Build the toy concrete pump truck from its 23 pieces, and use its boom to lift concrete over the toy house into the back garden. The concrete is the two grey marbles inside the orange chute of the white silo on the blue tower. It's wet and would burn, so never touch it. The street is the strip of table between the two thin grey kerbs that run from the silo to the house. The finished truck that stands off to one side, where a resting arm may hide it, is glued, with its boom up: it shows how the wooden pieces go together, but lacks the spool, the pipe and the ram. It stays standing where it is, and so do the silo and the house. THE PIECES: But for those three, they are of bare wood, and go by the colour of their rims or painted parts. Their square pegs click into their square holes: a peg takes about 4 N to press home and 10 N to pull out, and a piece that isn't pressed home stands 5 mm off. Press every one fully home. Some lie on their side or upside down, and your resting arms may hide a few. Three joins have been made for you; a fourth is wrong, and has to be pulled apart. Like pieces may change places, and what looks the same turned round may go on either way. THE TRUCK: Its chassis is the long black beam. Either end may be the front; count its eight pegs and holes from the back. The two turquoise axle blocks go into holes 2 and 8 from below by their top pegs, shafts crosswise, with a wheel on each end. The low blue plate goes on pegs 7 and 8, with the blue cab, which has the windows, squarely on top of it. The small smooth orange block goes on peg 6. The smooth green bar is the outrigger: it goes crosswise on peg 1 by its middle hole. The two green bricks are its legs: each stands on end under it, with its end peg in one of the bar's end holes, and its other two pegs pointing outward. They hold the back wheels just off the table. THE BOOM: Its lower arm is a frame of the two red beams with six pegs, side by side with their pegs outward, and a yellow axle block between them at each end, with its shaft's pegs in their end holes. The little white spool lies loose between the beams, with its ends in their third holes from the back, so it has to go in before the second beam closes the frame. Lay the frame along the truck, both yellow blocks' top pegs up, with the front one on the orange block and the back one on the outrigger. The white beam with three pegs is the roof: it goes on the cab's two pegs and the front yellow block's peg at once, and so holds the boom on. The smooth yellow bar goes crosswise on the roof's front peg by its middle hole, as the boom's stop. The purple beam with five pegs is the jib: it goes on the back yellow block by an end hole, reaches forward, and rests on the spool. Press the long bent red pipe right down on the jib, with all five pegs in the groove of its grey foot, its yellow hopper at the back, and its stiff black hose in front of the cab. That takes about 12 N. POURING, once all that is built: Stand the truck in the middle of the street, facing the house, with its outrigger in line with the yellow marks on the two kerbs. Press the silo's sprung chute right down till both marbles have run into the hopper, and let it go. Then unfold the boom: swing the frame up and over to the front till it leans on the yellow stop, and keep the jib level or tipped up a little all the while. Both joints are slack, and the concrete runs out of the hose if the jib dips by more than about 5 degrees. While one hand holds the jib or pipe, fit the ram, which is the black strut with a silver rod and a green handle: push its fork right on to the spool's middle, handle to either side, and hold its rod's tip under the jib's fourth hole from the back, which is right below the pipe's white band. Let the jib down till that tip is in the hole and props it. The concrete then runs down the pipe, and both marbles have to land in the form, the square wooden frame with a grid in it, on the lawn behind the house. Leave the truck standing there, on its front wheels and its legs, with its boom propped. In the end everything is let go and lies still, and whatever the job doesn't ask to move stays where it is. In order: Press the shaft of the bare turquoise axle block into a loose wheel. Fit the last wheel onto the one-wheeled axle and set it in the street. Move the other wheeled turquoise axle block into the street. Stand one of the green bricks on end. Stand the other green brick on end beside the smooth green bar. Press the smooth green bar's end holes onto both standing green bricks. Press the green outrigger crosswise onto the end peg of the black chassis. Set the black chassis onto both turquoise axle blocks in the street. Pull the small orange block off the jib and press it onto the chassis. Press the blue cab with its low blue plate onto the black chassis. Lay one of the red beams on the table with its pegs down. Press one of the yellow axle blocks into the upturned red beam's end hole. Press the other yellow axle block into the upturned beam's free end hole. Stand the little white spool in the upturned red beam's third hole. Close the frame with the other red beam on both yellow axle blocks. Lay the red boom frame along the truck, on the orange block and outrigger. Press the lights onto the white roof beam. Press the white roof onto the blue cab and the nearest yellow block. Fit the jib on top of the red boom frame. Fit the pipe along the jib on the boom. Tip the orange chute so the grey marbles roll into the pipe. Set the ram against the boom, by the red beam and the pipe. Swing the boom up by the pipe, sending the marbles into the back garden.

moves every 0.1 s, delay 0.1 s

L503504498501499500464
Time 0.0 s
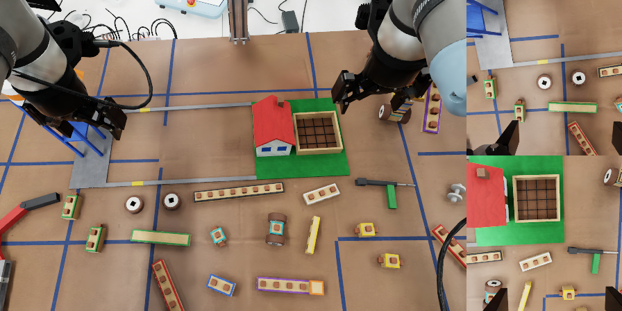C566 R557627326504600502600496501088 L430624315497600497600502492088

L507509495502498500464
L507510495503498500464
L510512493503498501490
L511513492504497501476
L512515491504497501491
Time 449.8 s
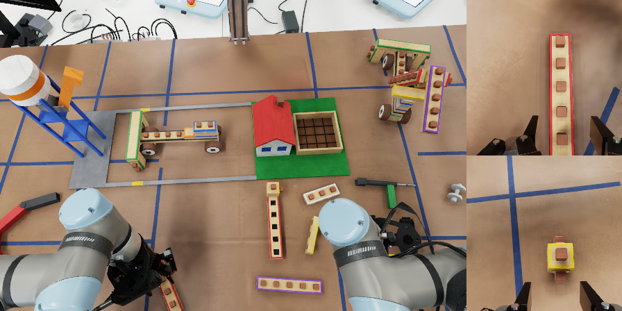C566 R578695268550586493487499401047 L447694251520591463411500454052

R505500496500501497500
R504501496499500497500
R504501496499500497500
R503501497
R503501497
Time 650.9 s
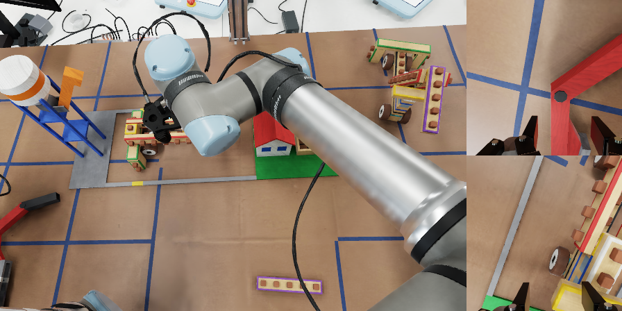C566 R473672339504600509458494590051 L328690283496597477597509521054

R511499478503483500500
R511499478503483500500
R511499477503482500500
R510499478502483500500
R510499478502483500500
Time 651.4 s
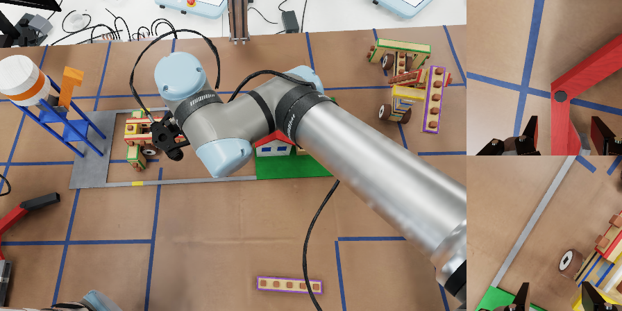C566 R477672332502599512442491581051 L328690283496597477597509521054

R510499477502483500500
R510499477503482500500
R510499478503483500500
R510499477503483500500
R510499477503483500500
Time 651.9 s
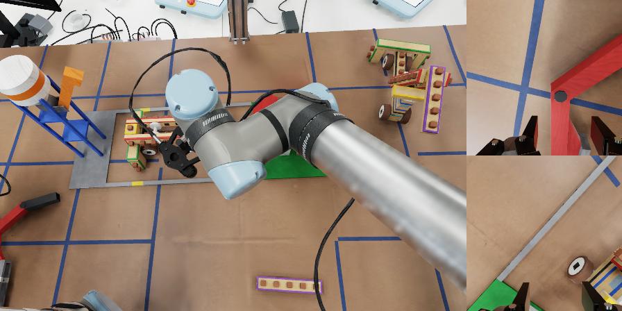C566 R480671326500599515429489569051 L328690283496597477597509521054

R510499477502482500500
R510499478502483500500
R510499478502483500500
R511499478503483500500
R511499477503483500500
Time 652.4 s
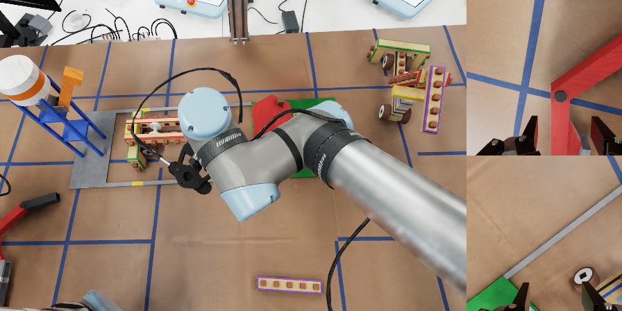C566 R483671319497599517417488555051 L328690283496597477597509521054

R511499478503483500500
R511499478503483500500
R511500478502483500500
R511500478502483500500
R511500479502483500500
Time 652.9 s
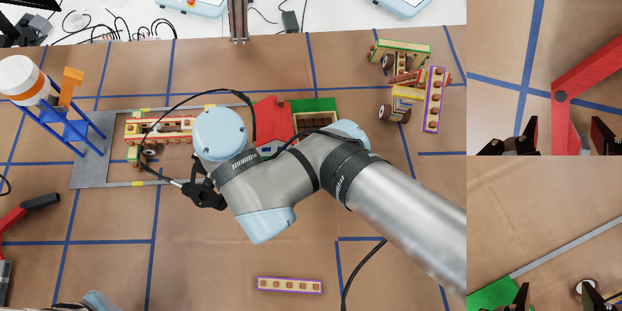C566 R486671313494598519409487539051 L328690283496597477597509521054

R511500479502483500500
R511499478503483500500
R511499478503483500500
R511499478503483500500
R511499478503483500500
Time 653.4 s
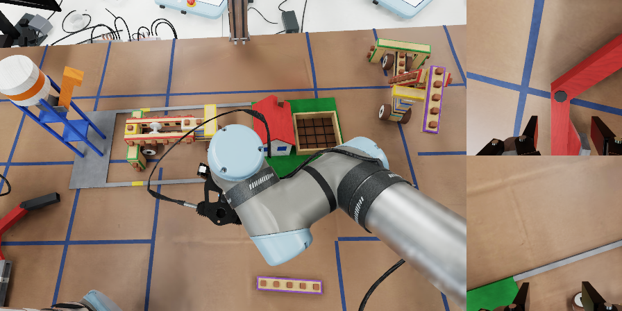C566 R489671307491598520403486522051 L328690283496597477597509521054

R511500478502483500500
R511500478502483500500
R511500478502484500500
R511500478502483500500
R511500478503483500500
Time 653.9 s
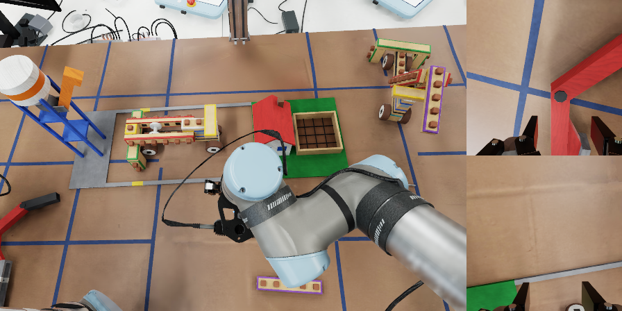C566 R492671300487597520401486504051 L328690283496597477597509521054

R511500478503482500500
R511500479503483500500
R511500478503483500500
R511500478502483500500
R511500477502483500500
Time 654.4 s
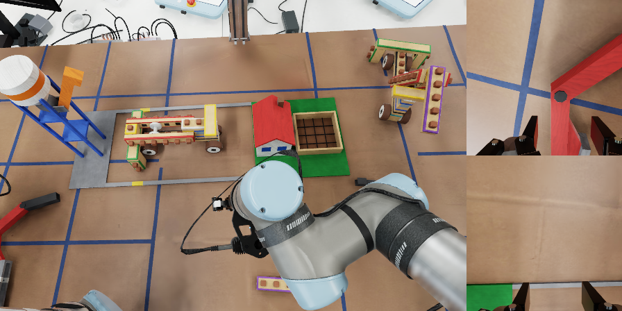C566 R495671294484596521402486486051 L328690283496597477597509521054

R511500478502484500500
R511500478502483500500
R511501478503483500500
R511501478503482500500
R510501479503483500500
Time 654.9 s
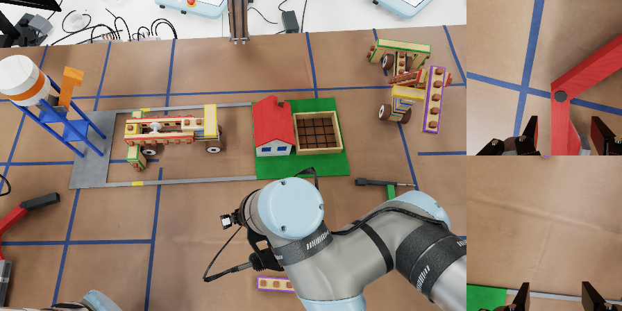C566 R498671288480596520406487469051 L328690283496597477597509521054

R510504479502483500500
R510506479502483500500
R510509479502483500500
R509509481502483500500
R509511481503483501500
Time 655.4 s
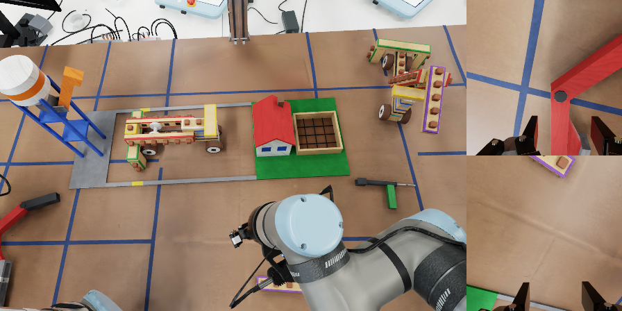C566 R501673282477596518413488452051 L328690283496597477597509521054

R509512481503483501500
R509513481503483501500
R509513482502483500500
R509513481502483500500
R509513481502483500500
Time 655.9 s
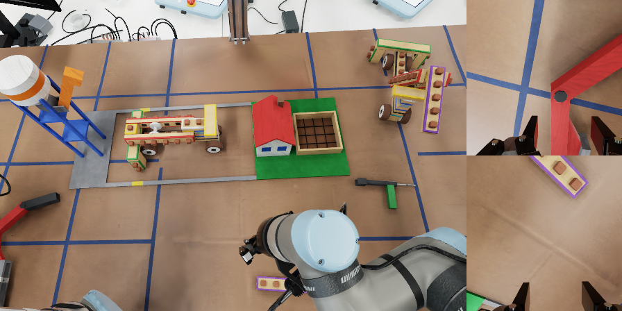C566 R504676276474595516423489437051 L328690283496597477597509521054

R509513481503483500500
R509513482503483500500
R509513482503483500500
R509514481503483500500
R510514481502483500500
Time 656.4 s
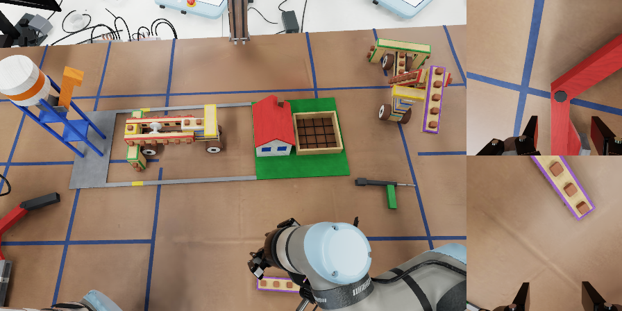C566 R506680271471595514436492424051 L328690283496597477597509521054

R509514481502483500500
R509513481502483500500
R509513481502483500500
R509514481503482500500
R509513482503483500500
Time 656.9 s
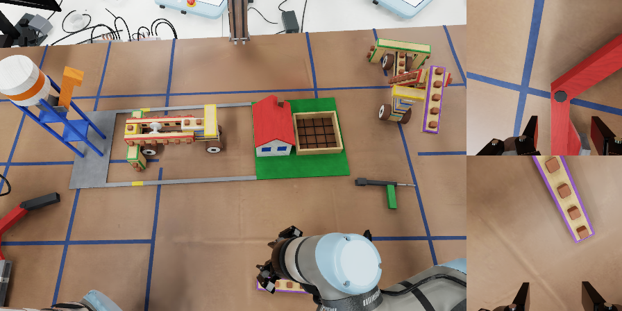C566 R509684265469594511450493414051 L328690283496597477597509521054

R509513482503484500500
R508512483502485500500
R508512484502486500500
R507511485502487500500
R507510486502488500500
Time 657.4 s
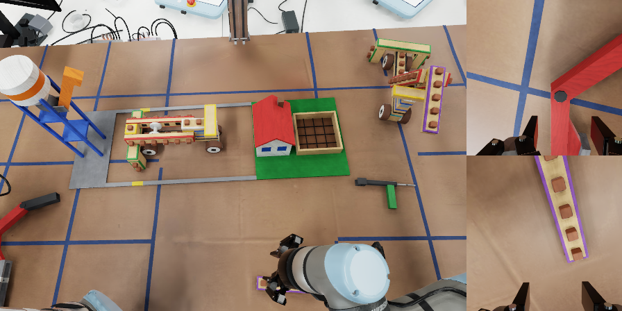C566 R511688260468594508465496406051 L328690283496597477597509521054

R506508488501489500500
R505507489501490500500
R504507490501491500500
R504507491501492500500
R504506491501493500500
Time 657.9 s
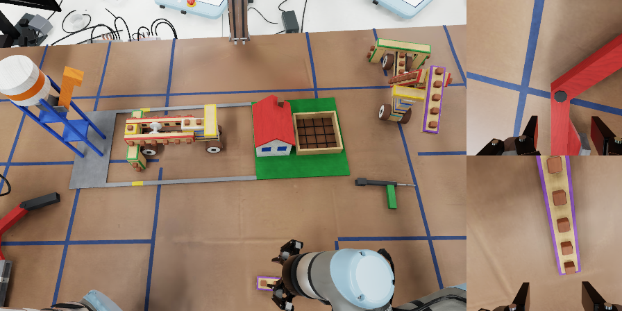C566 R513690257467594506476498403051 L328690283496597477597509521054

R504505492501494500500
R503505493501494500500
R503504493501495500500
R503504494500495500500
R502504494500496501500
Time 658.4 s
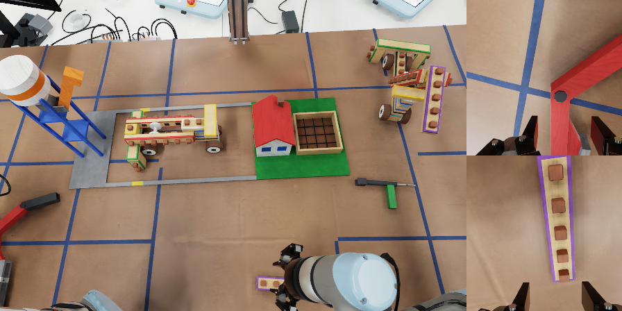C566 R514692255467594505483499402051 L328690283496597477597509521054

R502504495500496501500
R502503495500496500500
R502503495500496500500
R502503495501497500500
R502503495
